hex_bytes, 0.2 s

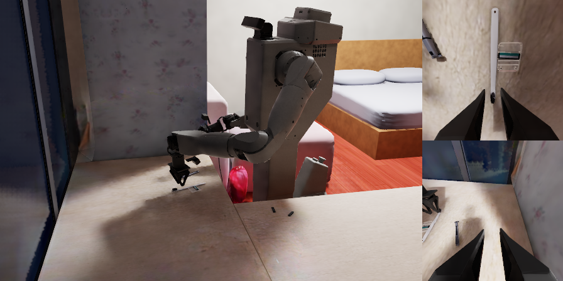R -84 731 2043, -89 33 -32, -34 -1 94, 29. L -142 836 1715, 7 100 5, 53 1 -85, 29. Camera 876, 0 34 94, 100 0 0

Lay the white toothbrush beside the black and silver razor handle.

800800800800800800A9E803807813800804805A95
